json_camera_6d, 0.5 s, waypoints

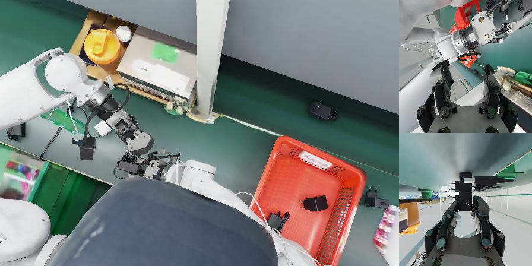R -190 110 928, -74 -6 67, -25 95 -19, 30. L -139 26 781, 64 67 39, -25 -30 92, 68. Camera 1002, 0 -18 -98
{"right": {"position": [-0.190, 0.110, 0.928], "rotation": [0.631, 0.302, 0.715, -0.246, 0.951, -0.186], "gripper": 0.030}, "left": {"position": [-0.139, 0.026, 0.781], "rotation": [-0.731, 0.682, 0.025, -0.249, -0.300, 0.921], "gripper": 0.068}}

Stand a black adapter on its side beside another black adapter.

{"right": {"position": [-0.190, 0.110, 0.928], "rotation": [0.632, 0.304, 0.713, -0.246, 0.951, -0.187], "gripper": 0.053}, "left": {"position": [-0.140, 0.026, 0.781], "rotation": [-0.730, 0.683, 0.024, -0.250, -0.300, 0.921], "gripper": 0.068}}
